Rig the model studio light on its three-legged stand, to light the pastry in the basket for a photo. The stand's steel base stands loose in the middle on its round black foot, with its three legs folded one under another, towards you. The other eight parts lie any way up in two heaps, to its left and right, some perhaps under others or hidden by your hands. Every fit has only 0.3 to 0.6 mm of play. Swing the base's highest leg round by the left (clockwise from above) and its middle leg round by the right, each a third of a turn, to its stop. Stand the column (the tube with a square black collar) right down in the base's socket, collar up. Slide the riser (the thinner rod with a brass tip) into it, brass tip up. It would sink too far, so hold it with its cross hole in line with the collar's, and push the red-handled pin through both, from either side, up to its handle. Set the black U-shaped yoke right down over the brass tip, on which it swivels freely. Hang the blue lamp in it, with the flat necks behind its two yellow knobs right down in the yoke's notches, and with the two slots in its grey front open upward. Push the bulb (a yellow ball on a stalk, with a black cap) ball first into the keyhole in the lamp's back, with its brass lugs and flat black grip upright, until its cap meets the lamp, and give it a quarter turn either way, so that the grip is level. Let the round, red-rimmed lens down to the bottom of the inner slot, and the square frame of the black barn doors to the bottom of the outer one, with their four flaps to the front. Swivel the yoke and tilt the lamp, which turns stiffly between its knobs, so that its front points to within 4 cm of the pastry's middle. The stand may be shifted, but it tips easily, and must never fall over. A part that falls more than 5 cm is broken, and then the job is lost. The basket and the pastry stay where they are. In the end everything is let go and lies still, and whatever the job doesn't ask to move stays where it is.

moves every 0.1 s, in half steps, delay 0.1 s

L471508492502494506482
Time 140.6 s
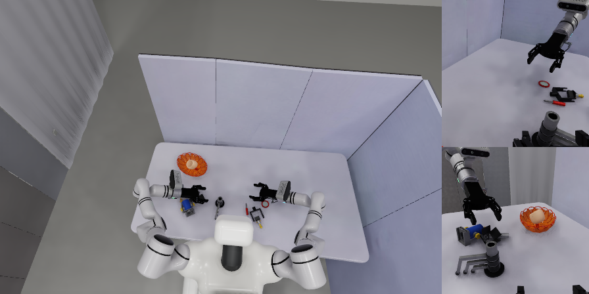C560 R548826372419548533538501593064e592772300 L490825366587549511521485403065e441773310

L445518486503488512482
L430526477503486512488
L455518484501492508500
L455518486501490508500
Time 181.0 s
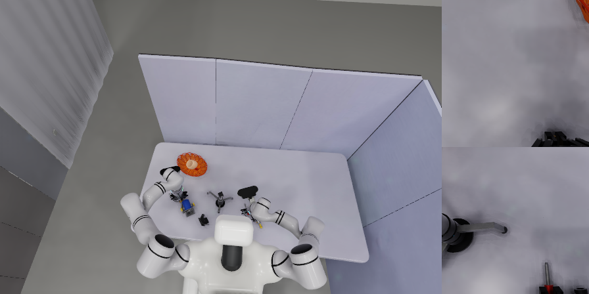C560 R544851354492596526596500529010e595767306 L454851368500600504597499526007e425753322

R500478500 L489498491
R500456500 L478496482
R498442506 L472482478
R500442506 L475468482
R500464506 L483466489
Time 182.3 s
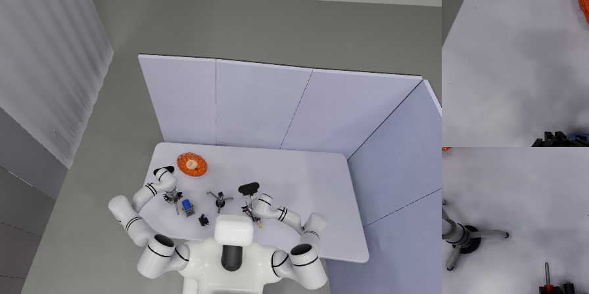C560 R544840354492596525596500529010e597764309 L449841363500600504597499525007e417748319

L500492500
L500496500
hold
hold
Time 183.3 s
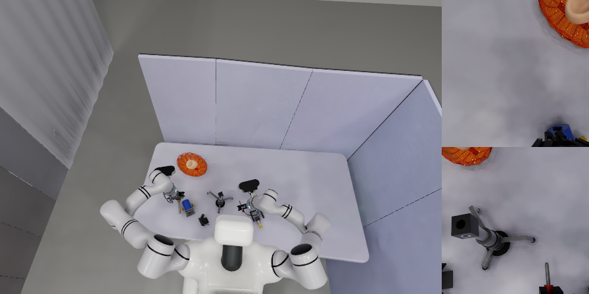C560 R533833352474595519592519533010e599763309 L455835363515598511598484510007e411746313

R445460486487494533491 L534470497516522479493
R445462484486494531491 L538470499518522478493
R443462484486494531491e493512491 L538472499518522478493
R442464501488494529491e482510501 L536470499520520478493
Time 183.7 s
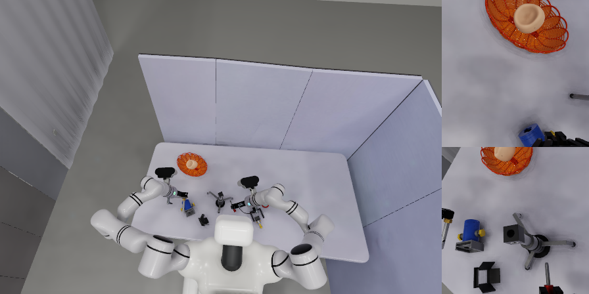C560 R521824349452587509583542536010e600763309 L464828363532593519594469488007e406746304

R441470511488496527491 L538468499520520478494
R463482511493498517491 L538470499522520478494
R486492503498500506491 L540470501522520478494e500526454
R498500500 L540470497522518478493e505530456
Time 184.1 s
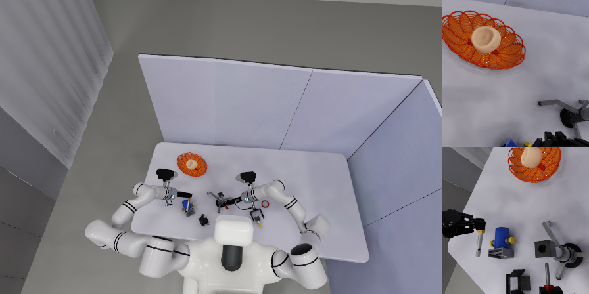C560 R513819351440580503575556535010e597764310 L472821364549583527585460467007e404748296

L542470497522518478493
L542470497525516480493
L542468501526514480493
L542468499526514480493
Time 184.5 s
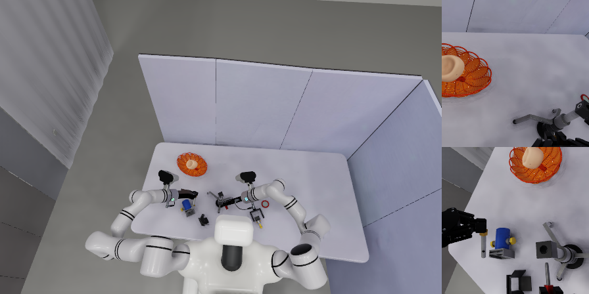C560 R512819351439579503575556536010e597764310 L480815364564569533573458447007e405753288

L542468501526514480493
L540470501526512480493
L540468501528512480493
L542468499529510482493
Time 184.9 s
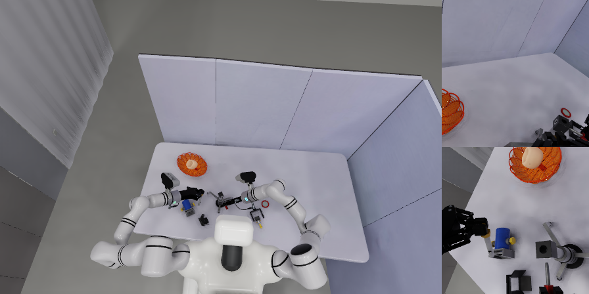C560 R512819351439579503575556536010e597764310 L488808364576552538561463430007e410760281

L544466499528510480493
L542468499528510480493
L542468501529508482493
L544466501531508482493
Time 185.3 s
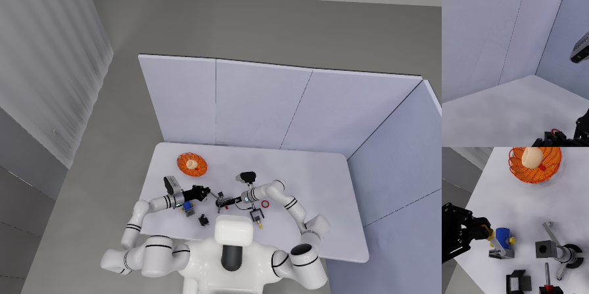C560 R512819351439579503575556536010e597764310 L496802364585534541551474418007e417768277

L540466501529506482493
L526478500517502487493
L522482500515502489493
L520482500517502491493
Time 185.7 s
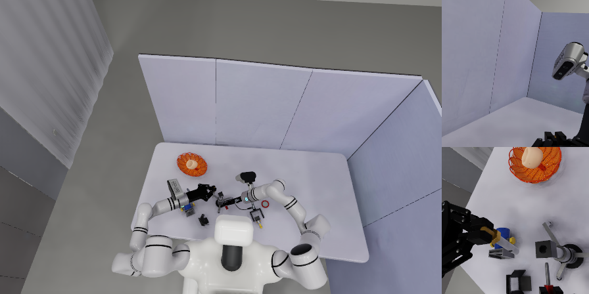C560 R512819351439579503575556535010e597764310 L503796364589518542545485412007e425774276

L524482500515502491493
L520484500513502491493
L510490501506500494493
L510496499506500496493
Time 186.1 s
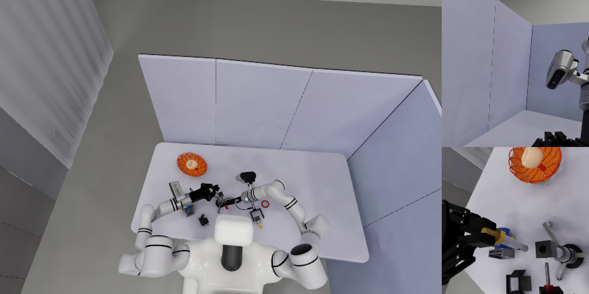C560 R512819351439579503575556535010e597764310 L506793364590509543543492410007e430776276

L510500499510500495493
L512502499508500493493
L512500501508502493493
L514500501510502495493
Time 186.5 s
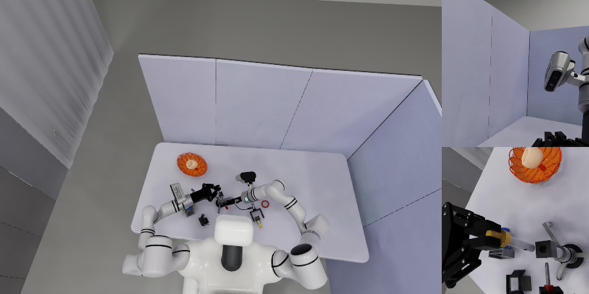C560 R512819351439579503575556535010e597764310 L508794364590504543543497410007e433778277

L512500501508500495493
L508498499
L504498502
hold
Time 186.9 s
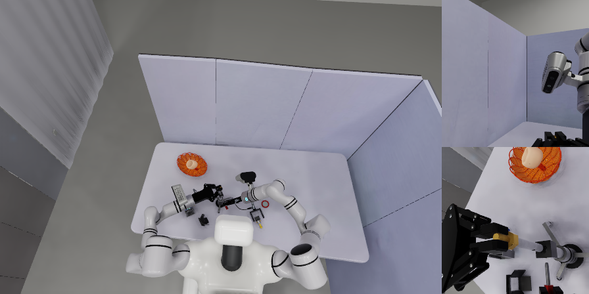C560 R512819351439579503575556535010e597764310 L510794364590500543543499410007e435779278

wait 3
L500502500
L500504500500498500493
L500508500
L500512498
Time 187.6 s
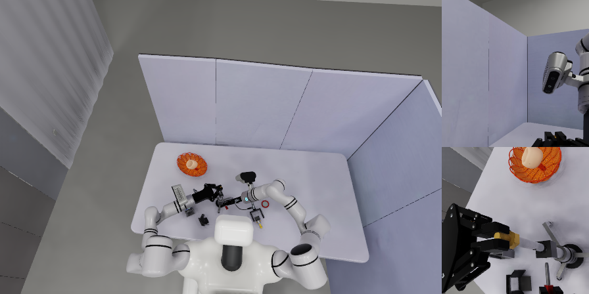C560 R512819351439579503575556535010e597764310 L510794364590500543543499410007e436779278

L502510498
L502506498e486494501
L502508498e484494503
L498510500
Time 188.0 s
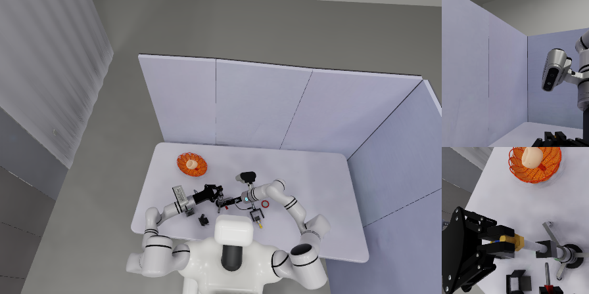C560 R512819351439579503575556535010e597764310 L510795364590499543543499410007e435779278

L498508500
L498508500
L498508498
L498508498
L498508498
L498508500
L498508500
L498506500
L500506500
L500506500
L498506500
L498506500
L498506500
L498498500
L498492500
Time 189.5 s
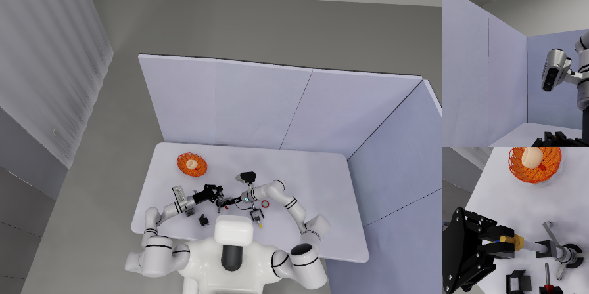C560 R512819351439579503575556535010e597764310 L510796364590499543543499410007e434778278

L500490500
L500488500500498500493
L502486500
L502490498
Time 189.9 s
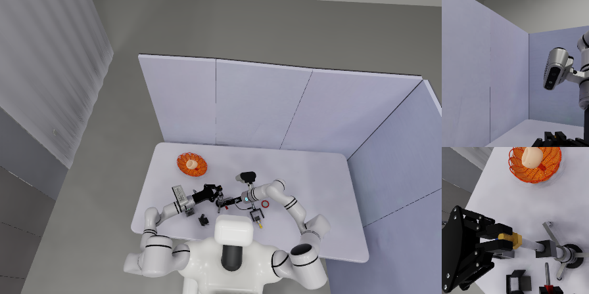C560 R512819351439579503575556535010e597764310 L509796364589501545545499411007e433778277

L504490498
L504490498e492496505
L504490498e492496505
L500490502
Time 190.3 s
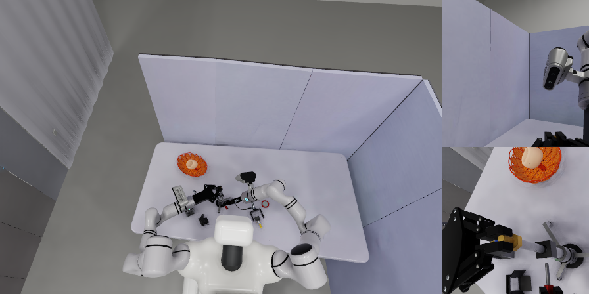C560 R512819351439579503575556535010e597764310 L510795364589501545545499411007e433778276

L502492502
L502496500
hold
hold
